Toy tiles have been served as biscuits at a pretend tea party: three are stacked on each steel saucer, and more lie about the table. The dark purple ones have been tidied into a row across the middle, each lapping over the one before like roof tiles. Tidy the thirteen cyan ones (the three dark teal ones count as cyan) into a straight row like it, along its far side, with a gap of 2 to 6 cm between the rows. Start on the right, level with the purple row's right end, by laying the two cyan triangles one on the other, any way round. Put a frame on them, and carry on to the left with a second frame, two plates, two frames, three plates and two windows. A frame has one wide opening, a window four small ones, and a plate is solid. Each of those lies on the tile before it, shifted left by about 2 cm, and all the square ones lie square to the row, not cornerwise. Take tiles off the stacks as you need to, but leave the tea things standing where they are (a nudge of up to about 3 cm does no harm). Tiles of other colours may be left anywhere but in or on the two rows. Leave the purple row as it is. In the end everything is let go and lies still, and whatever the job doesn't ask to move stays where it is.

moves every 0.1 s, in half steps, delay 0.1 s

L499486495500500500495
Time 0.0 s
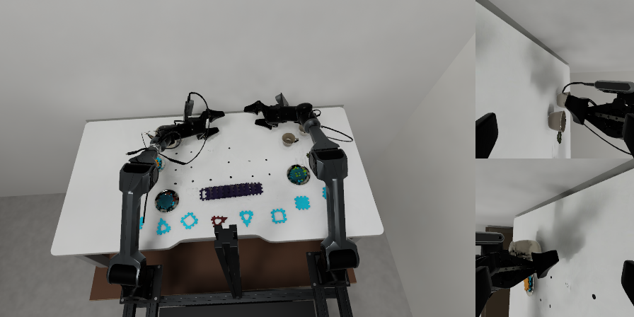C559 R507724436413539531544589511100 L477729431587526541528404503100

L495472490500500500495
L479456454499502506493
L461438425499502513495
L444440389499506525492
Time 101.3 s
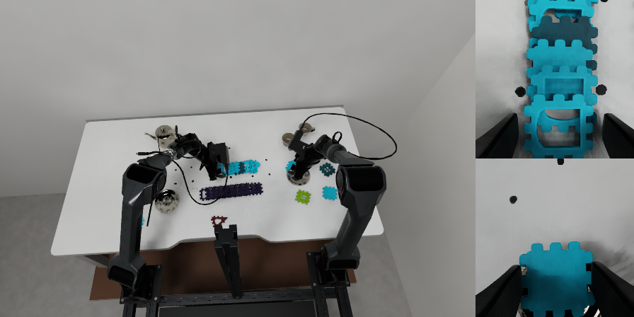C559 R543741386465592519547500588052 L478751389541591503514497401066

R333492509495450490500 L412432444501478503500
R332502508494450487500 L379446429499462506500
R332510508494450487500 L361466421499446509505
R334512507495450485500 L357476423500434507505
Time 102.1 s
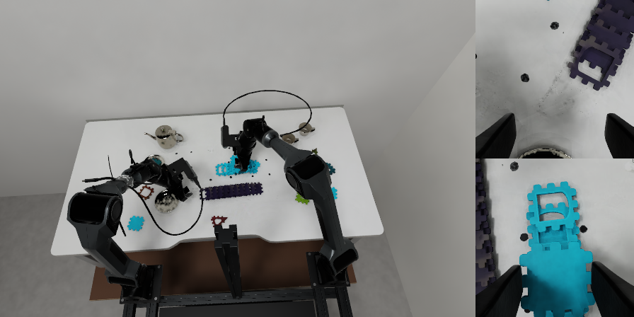C559 R489739390470595499494499600052 L442740361529594517561496421071

R480530498498496496500 L354500416497420510500
R494522499 L354506414495424509500
R498512499 L356514413495432509500
R500510500 L359520412493438508500
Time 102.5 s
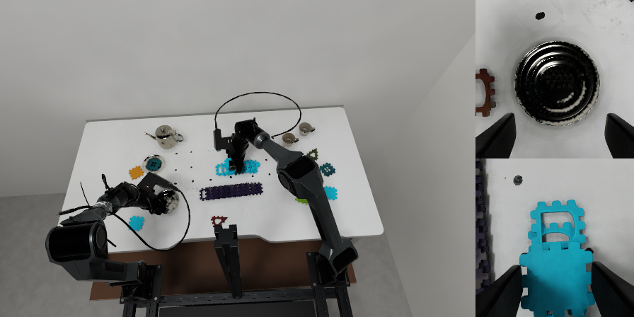C559 R485742389471596497490500600052 L419740346515596523590497456071

R500510500 L385536428496452507500
R500510500 L408550444499466506500
R498510499 L445548471501482505500
R500508500 L472546488501492503500
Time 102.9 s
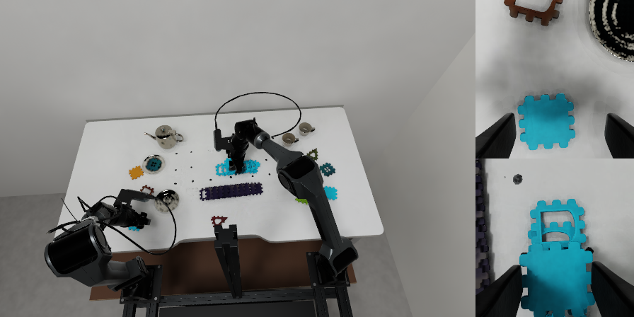C559 R485743389472596497490500600052 L402747334506597523598498482071

R500504500 L489534498
L494528499
L496522500
L497518498
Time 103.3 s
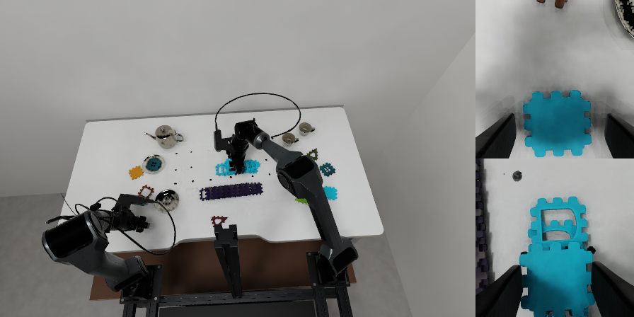C559 R486744389472596496490501600052 L400752333505597524599499484071

L497510498
L498506499
L499504497
L499504497
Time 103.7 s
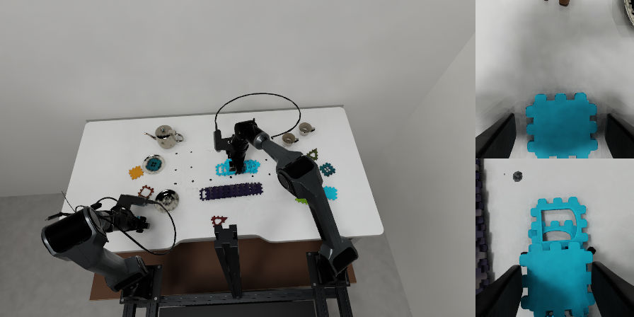C559 R486744389472596496490501599052 L400754334504597525599500484071

L499504495
L499504495
L500504496
L500504496
R479504499 L500504496
R459508498 L500504496
R439514496497500501500 L500504496498500499473
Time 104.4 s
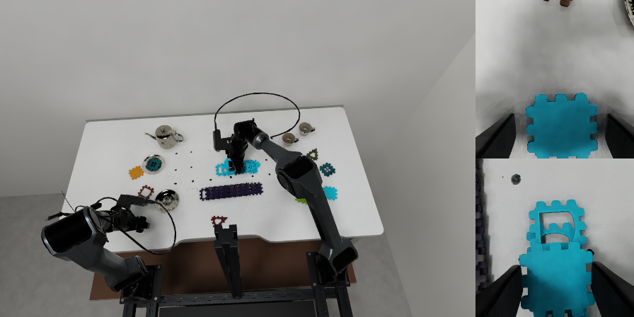C559 R484744390472596497490500600052 L400754334504597525599500485071

R430520493 L500504496498500499473
R442526491493500500500 L498502496498500499485
R459528491494500499500 L498502496500498500492
R481530493 L498502496500500500493
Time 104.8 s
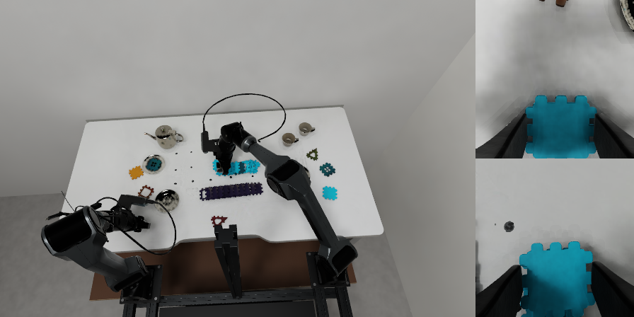C559 R472747390470596497490500599052 L400754334505597525599499484052

R495528497 L498502496499500502493
R504524498 L498490496
R504520498 L498476496
R503516499 L511454509500510500490
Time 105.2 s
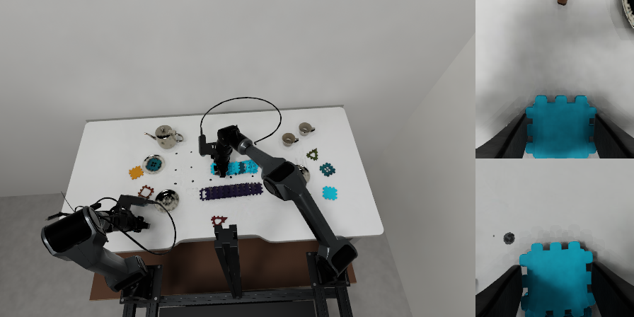C559 R471751389472596496490502599052 L400754333505597524599499485052

R503518499 L523434528504520500490
R504516498497500501517 L558432563508542498490
R504514498497500501517 L587440588509560496490
R504510498498500499510 L609450606512572496490
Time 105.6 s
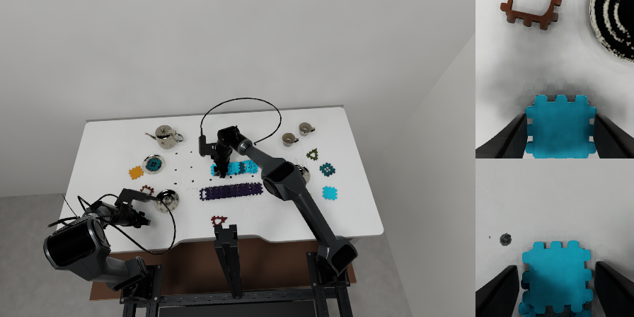C559 R470752389471596496490501600062 L404746338508597524596499471052

R504508498 L618460611513576494490
R504494498 L624468612511578493490
R505480496 L626470612510580492490
R535460488498504499500 L631470612509580489490
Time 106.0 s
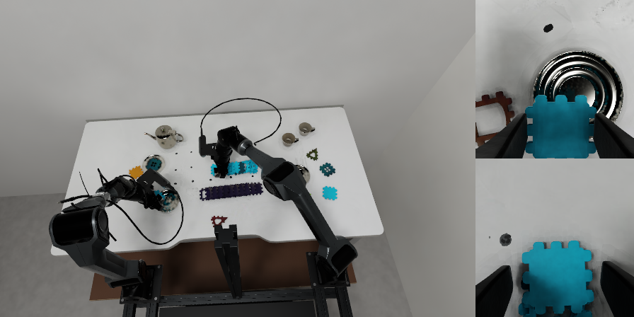C559 R470752389471596496490501600067 L421742356520595523575500434052

R564440483498506499500 L631472608509580489490
R608438476500526500500 L629476604507578488490
R637448478502544501500 L626476597506576487490
R657466476502564501505 L609482578503566490490
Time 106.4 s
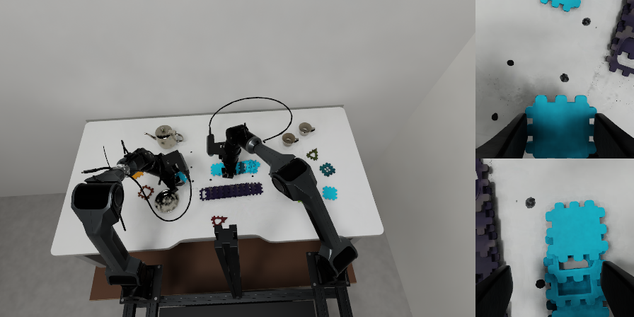C559 R482745384473596496497504600067 L441741376534593515541499409052

R663476475502576501505 L595486560502558492490
R664482473502588501500 L567496531502540497490
R662486472503594499500 L547504512502524497490
R665490471501598498500 L527498502503512499490
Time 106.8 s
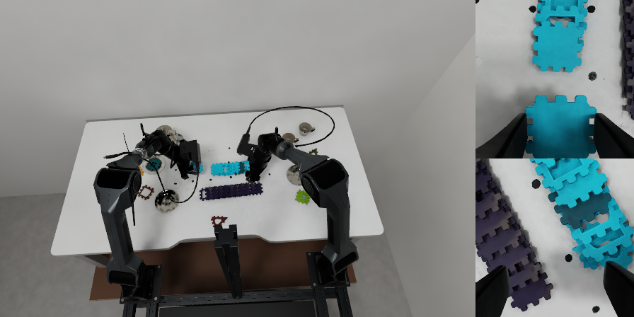C559 R509741379475597507539504592072 L454743387540591505515499401052

R668494470501600498500 L518490501503508499490
R670498470501600498500 L513482506504504498490
R671500468499600497500 L513480506504504498490
R671504465499596497500 L511480505504504498490
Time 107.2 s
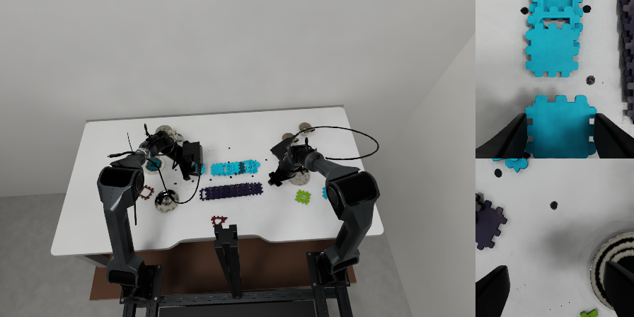C559 R537740374485597518583503556072 L455744386540592503512498401052

R670508463498592499500 L511480505504504498490
R667516463498582499500 L511482502
R664520461498574499500 L507486500
R636536468501558498500 L505490499
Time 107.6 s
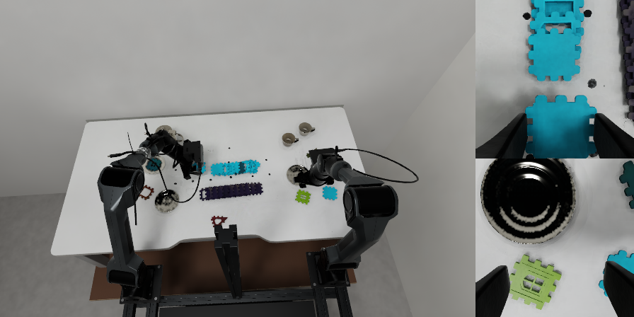C559 R566742369497598520600502507072 L456743387541591503511499401052

R610548473501544498500 L502490501
R563550484501524498500 L502492501
R530550490500510500500 L501494503
R510542495
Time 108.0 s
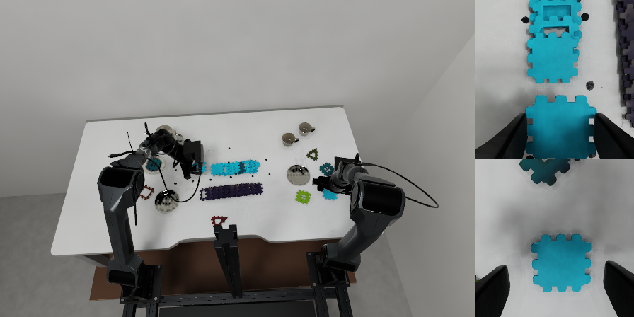C559 R582749365502598521599501483072 L456742387541591503511499401052

R503534495
R503526495
R501522494
R502516492
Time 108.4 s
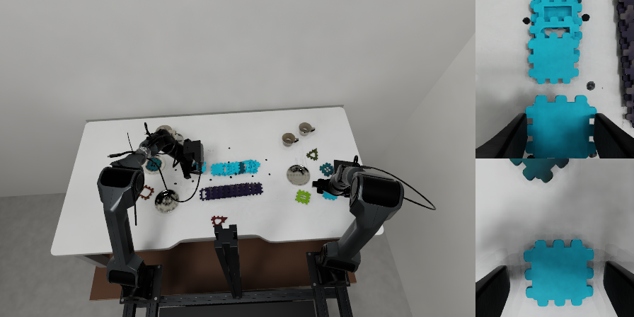C559 R583753366502598522599501483072 L456742387541591503511499401052

R502512492
R501508491
R501506491
R501506491
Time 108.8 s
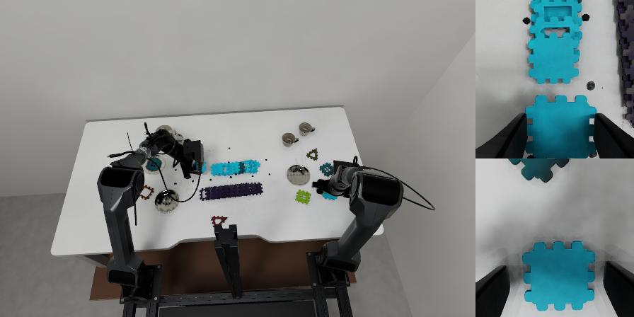C559 R583754366502598522599501483072 L456742387541591503511499401052

R501506491
R501506494
R500504496
hold
hold
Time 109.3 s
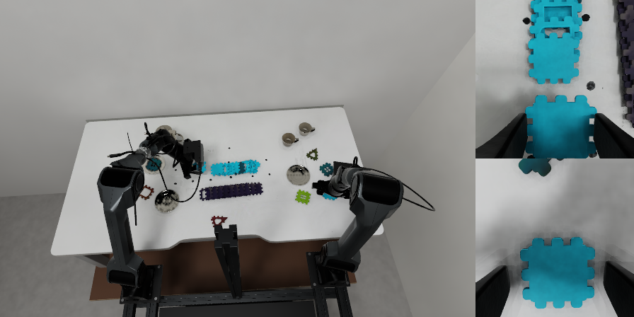C559 R583755365502598521599501483072 L456742387541591504511499401052

hold
R501502498498500499473 L527506505500498500490
R501502498498500499473 L555514510499496497490
R499502497500500500485 L567528513498494496490
R498500499500500500493 L566542514495492497490
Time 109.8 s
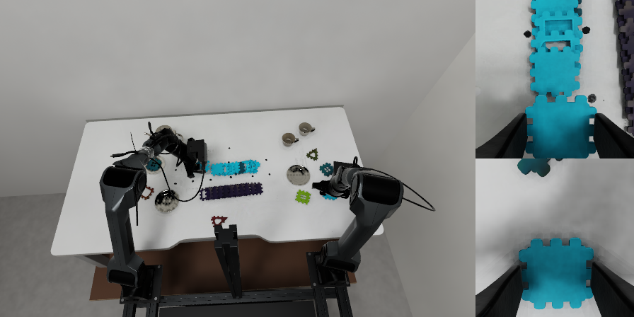C559 R583755365503598521599501483052 L461742388542591504510500400052

R498500499500500500494 L539546509496492500490
R499502497500500500494 L516544508497494501490
R498488499500500500504 L501536505
R498474499 L497532505
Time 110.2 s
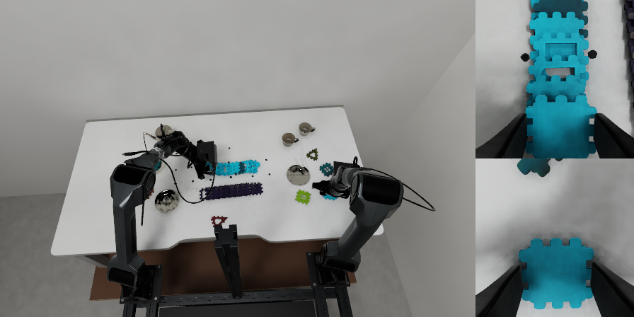C559 R583755365503598521599501483052 L468747389543590503512498401052

R479454504500488500500 L496528502
R461436511501476498500 L496526502
R416438526505454499500 L496522500499498502516
R380446540508436498500 L496520500499498502516
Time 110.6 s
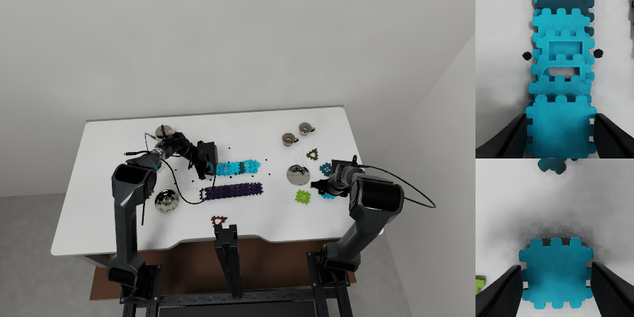C559 R579750364501598520599501490052 L469749389543590504512498401054

R354456547512424500500 L496518500499498502510
R342460549511420502500 L494518499
R337464549511418502500 L495506497
R336472548508418502500 L495490497
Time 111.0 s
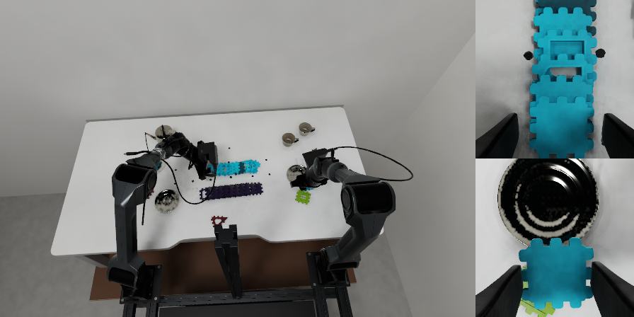C559 R555744371492597523595501532052 L469749390543590505513499401066

R335478545507418504500 L473464498496492502500
R334480542507418504500 L452438499498488503500
R332480541506418506500 L408434505498464508500
R332480538506418506500 L367446511497442510500
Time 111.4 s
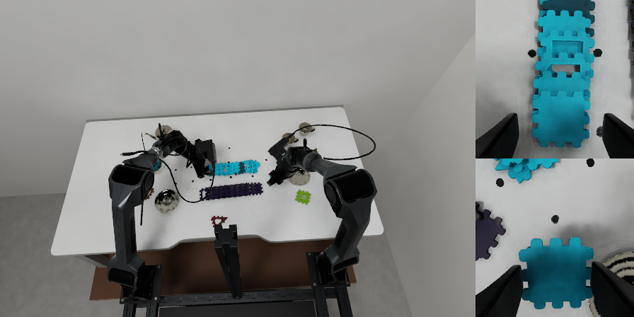C559 R528742378480596520570500571052 L465744390542590506517498401066

R333480537506416506500 L345468513494420513500
R334482535505416508500 L339480519493408515500
R338482533503418507500 L340486520493402515500
R341484530503420507500 L343490520492402514500
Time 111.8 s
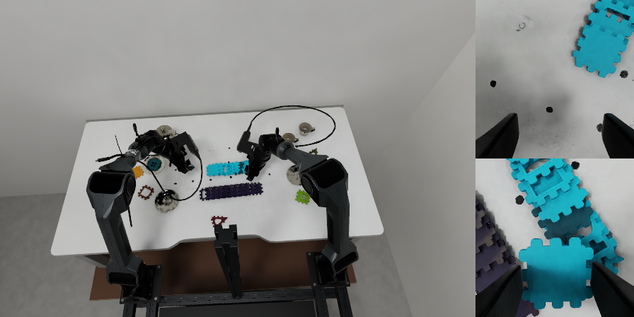C559 R501742385470595510531500595052 L442738391531593518557496418066

R364486520501430505500 L344496518490406513500
R388490512500440504500 L342500517491412511500
R424498503498460503500 L358508515492430509500
R451504496498478503500 L377512514496444507500
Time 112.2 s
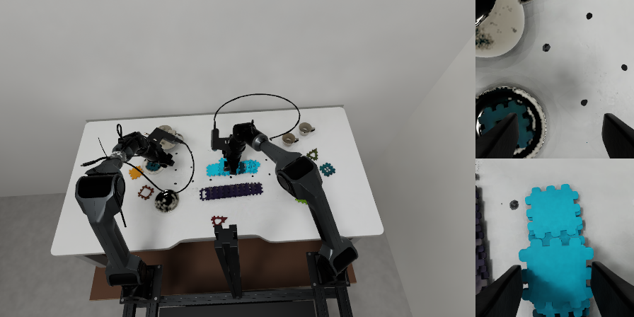C559 R479743389466594498495500600052 L419738392514596523590497456066

R474500493501490503500 L422522513499468506500
R483490497501494503500 L457532509500482504500
R488482500502496504500 L481524507501494503500
R490480501 L489512507
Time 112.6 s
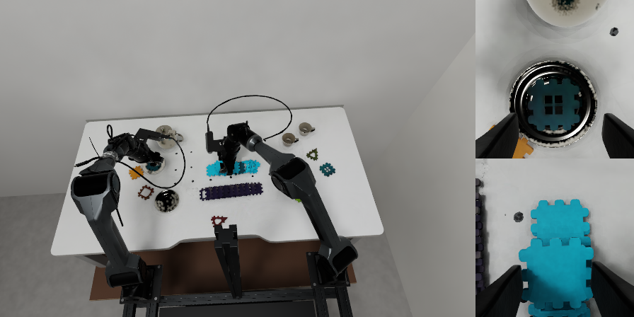C559 R476746388466594495489502599052 L408742393508597523597498474066

R490482501 L491506504
R491482499 L492504502
R493482500 L491502504
R494486499 L491502504
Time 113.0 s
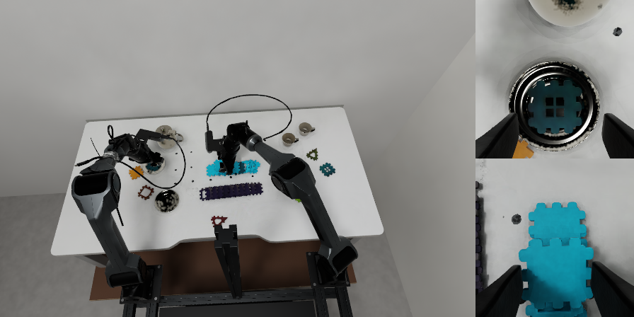C559 R475745389465594495489501599052 L408742394508597523597498474066

R497490498 L493502503
R498492499 L495500501
R498492499 L495500501
R499494502 L496500500
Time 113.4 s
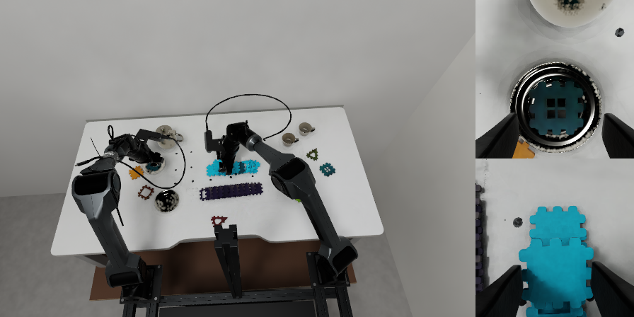C559 R475744389465594495488501599052 L407743394508597523597498474066

R499496502
hold
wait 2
R472502497 L501508503
R445506495499502502500 L501514503500498500500
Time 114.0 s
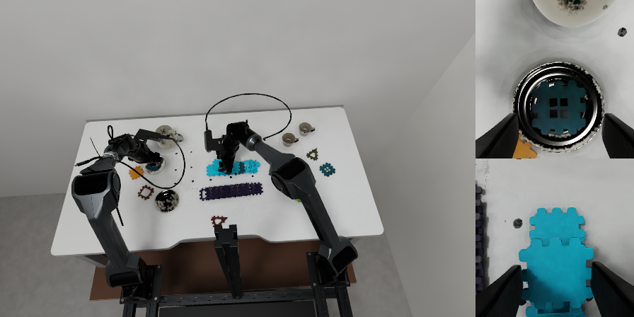C559 R474743389464593496488500599052 L407743394507597523597499474066

R433516490 L501526505
R438532486 L502534504500496500500
R466544491495502497500 L502536501
R490546497496502495500 L503536499
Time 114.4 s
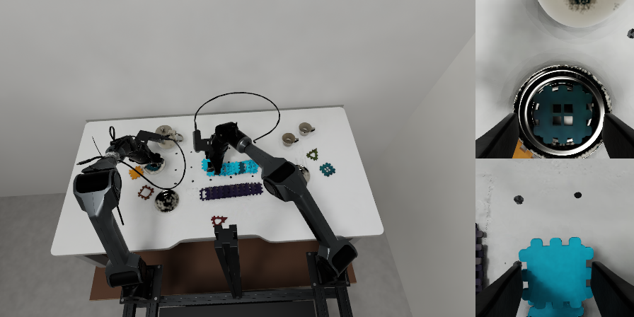C559 R463743387462592496487499599052 L406746395506597524597500476066

R503542502496502495500 L504530498
R506536506 L505526496
R505532508 L507522497
R506528506 L507520497
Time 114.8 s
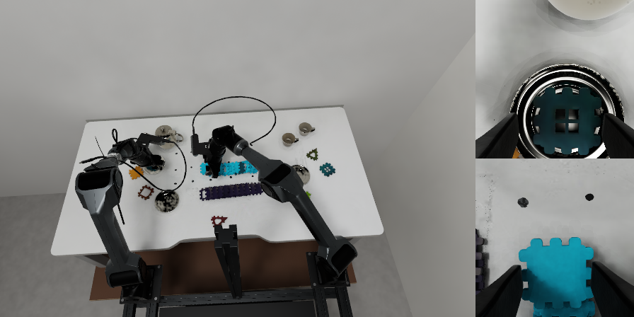C559 R462747386463593494487501599052 L406751395506597524597500477066

R505524508501504498517 L507514497
R505522508501504498517 L508510495
R506522506501502498510 L507510492
R507522504 L507510492
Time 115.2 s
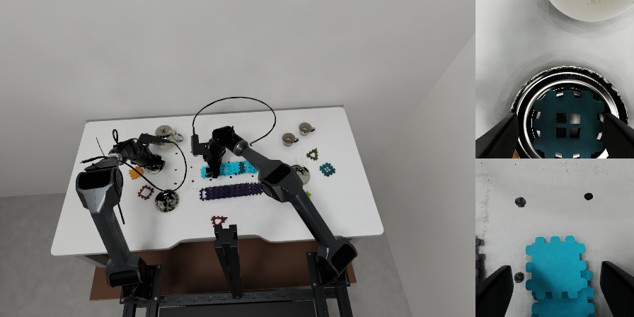C559 R462748386463593495487501599067 L406752396505597525597501477066

R507520504 L507510492
R507516504 L507510492
R505512503 L507510492
R505510503 L505510491
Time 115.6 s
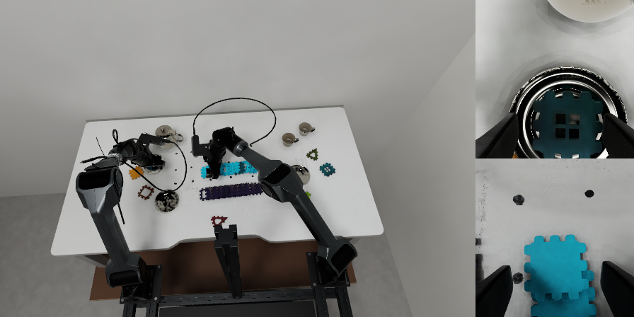C559 R462749387463593495488501599067 L406752396506597525597500477066

R503492502 L504508493
R503474502 L504508493
R538452499498504499500 L504508493
R573436500497506501500 L504508493
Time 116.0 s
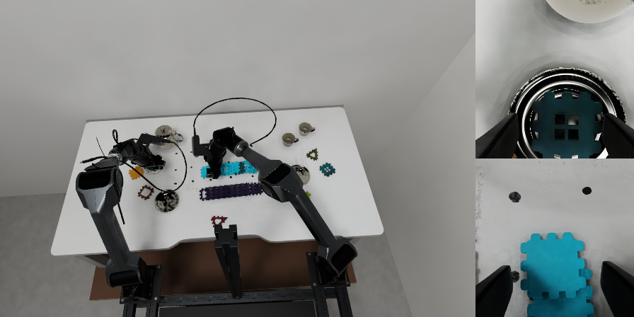C559 R463749387464593495488500599067 L406752396506597525597500477066

R621438501499518502500 L504506493
R650448507501528505500 L504506493
R664462511504542509505 L504506493
R666472512504548509505 L504506493
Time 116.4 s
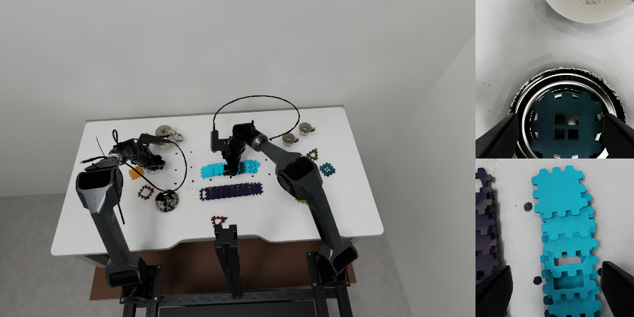C559 R484742386465593497499503600069 L406752396506597525597500477066

R665480509504554509500 L504506493
R665482509506556509500 L503506495
R665486509506560509500 L504506493
R668488508506562509500 L504506493
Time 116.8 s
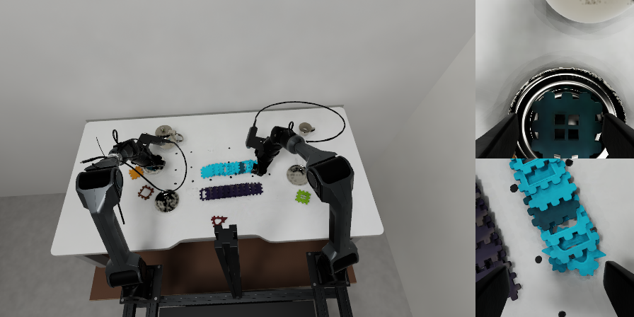C559 R513740387463592509529503596072 L406752396506597525597500477066

R668492508506562509500 L504506493
R668494508508562507500 L504506493
R668498508508558507500 L504506493
R671502508509556505500 L504506493
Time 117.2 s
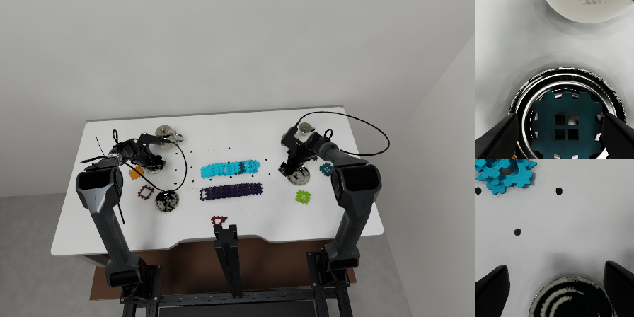C559 R542740389466591524561502579072 L406752396506597525597500477066

R669508506509552505500 L504506493
R669514506507548504500 L504506493
R644530505505536503500 L504506493
R620546503505528503500 L504506493
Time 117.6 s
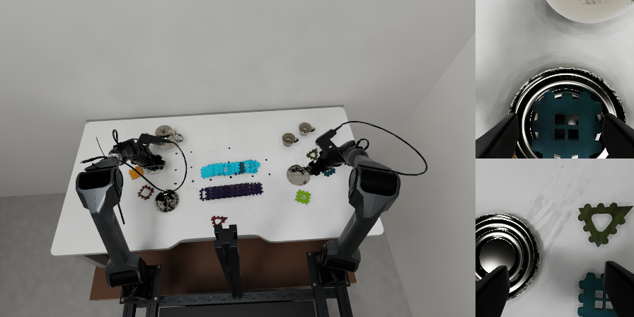C559 R572742390473589537582501557072 L406752396506597525597500477066

R567554501503516502500 L504506493
R527550502502506501500 L504506493
R502538501 L504506493
R495530501 L504506493
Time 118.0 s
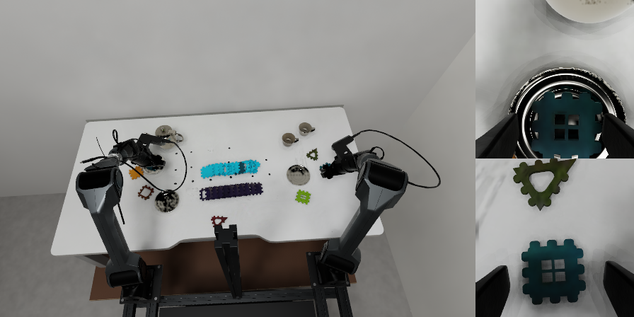C559 R584750391478588541587500549072 L406752396506597525597500477066

R490522501 L504506493
R492516502 L503506495
R493510500 L504506493
R493506500 L504506493
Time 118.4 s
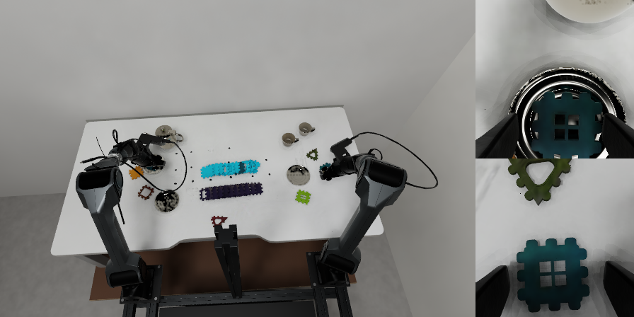C559 R584754391478588541587499549072 L406752396506597525597500477066

R491504499 L504506493
R491502499 L504506493
R491502499 L504506493
R491502499 L504506493
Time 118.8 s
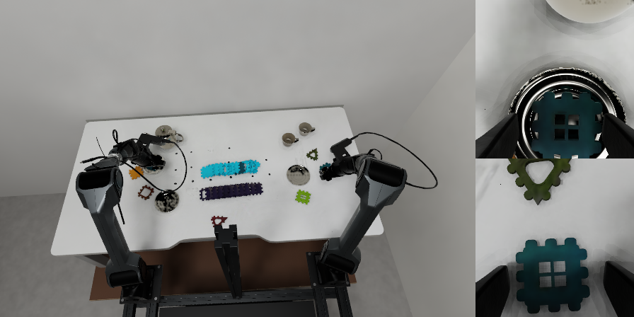C559 R584754391478588541587499549072 L406752396506597525597500477066

R494502499 L504506493
R494502499 L504506493
R496500500 L504506493
R496500500 L504506493
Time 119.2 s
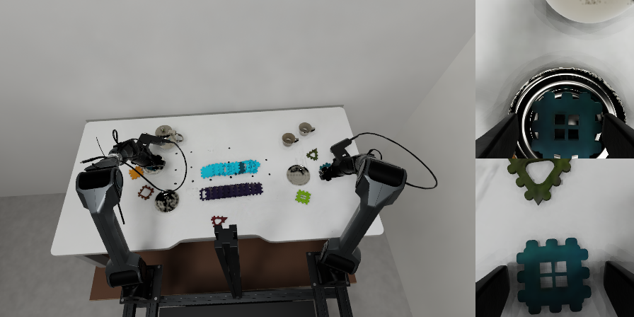C559 R584754391477588541587500549072 L406752396506597525597500477066

L504506493
L504506493
R498504499 L504506493497502501477
R498506499 L503506495497502501477
R498506499 L503506495498500499489
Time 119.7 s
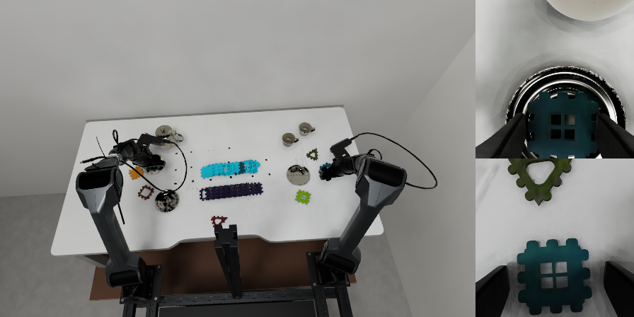C559 R584754391477588541587500549072 L406752396506597525597500477053

R498506499 L502504497498500499493
R498506499 L502504497498500499493
R499506497 L502504497498500499493
R499506497499500502472 L502490497
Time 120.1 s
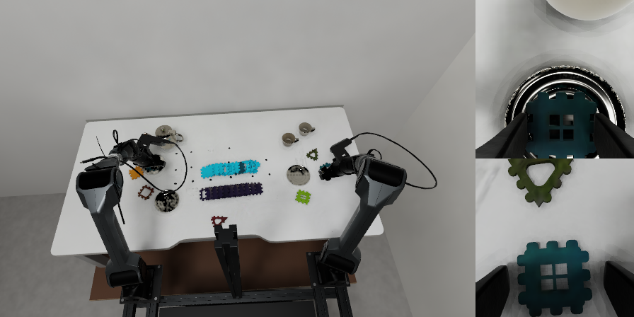C559 R584754391477588542587500549072 L406752396506597525597500477052

R499506497499500502472 L502476497
R501504498498500499485 L514452492500516500490
R504504498498500499493 L527430491504532500490
R504504498498502499493 L561422488513562498490
